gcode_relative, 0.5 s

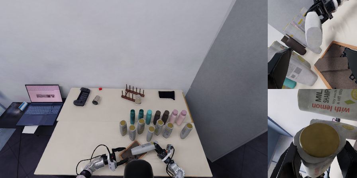R 273 -122 131, 74 63 25, 26 8 -96, 43. L 217 74 124, 24 -97 -2, -66 -15 -74, 76. Camera -43 44 1009, 69 -4 -72, -4 -100 2

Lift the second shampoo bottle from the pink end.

T1 G91 G1 X0.2 Y-0.1 Z1.0 A0.2 B-0.2 C-0.1 S15.1
T2 G91 G1 X8.7 Y-26.9 Z2.7 A-0.5 B0.3 C0.0 S76.3
